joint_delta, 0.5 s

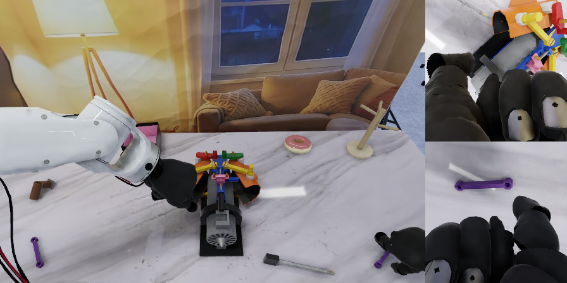R joints -88 6 33 -102 -26 -1 -18, 327 -440 76, -3 4 -100, -100 9 3, 27, tips -56 -111 191, -45 -147 200, -50 -116 104, -25 -109 113, -14 -106 108. L joints -13 -44 29 -109 57 -38 -2, 406 78 221, 20 20 -96, 12 -98 -18, 27, tips -20 119 208, -8 144 207, -23 116 122, -2 109 119, 11 106 111. Camera 88 -19 703, 71 2 -70, 1 -100 -2

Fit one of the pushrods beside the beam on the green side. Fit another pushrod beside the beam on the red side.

R495463499531469518497502t500500500i500500500r500500500 L500500500500500500500503t500500500i500500500
